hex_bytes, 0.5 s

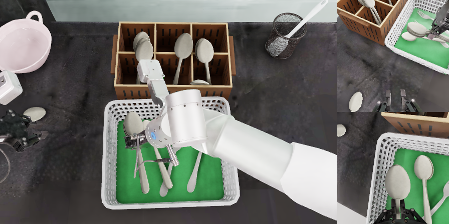R -75 763 267, -39 91 14, 90 36 23, 7. L -280 711 282, 56 76 33, 51 0 -86, 20. Camera 873, -1 91 41, 100 1 0

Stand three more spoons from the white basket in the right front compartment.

A3998554293EADA649FFF800800800800800800B95
